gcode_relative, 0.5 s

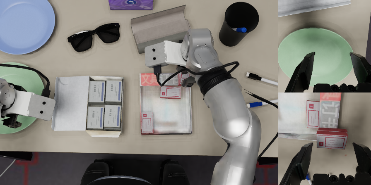R 357 -115 77, -1 2 -100, 100 8 -1, 65. L 247 272 79, -1 0 -100, -99 17 1, 57. Camera 94 -10 905, 24 1 -97, 3 -100 0

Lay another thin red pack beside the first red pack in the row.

T1 G91 G1 X-0.6 Y-0.2 Z0.2 A0.0 B0.0 C0.0 S65.4
T2 G91 G1 X0.0 Y0.0 Z0.0 A0.0 B0.0 C0.0 S56.6
